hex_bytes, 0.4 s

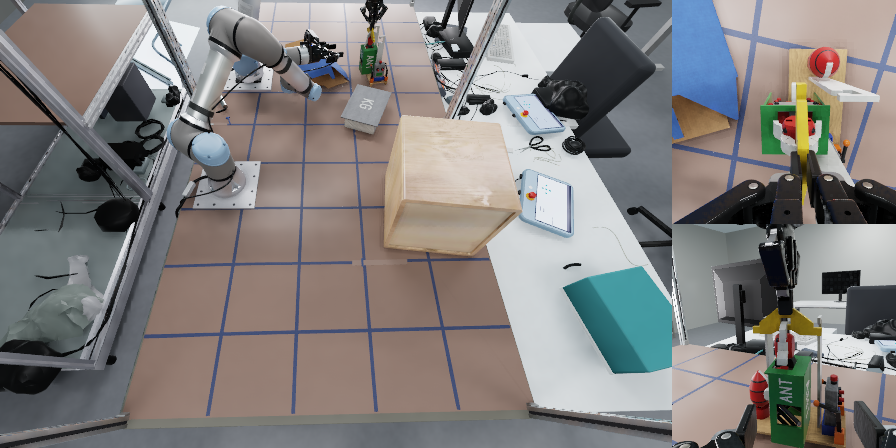R 27 794 1411, 88 12 46, 46 0 -89, 73. L 187 735 1510, 1 100 -1, 97 -1 24, 8. Camera 993, 2 87 49, 100 -2 0

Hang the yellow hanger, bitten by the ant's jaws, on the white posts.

8008008008008008002B07F983A7FD800800800FF3
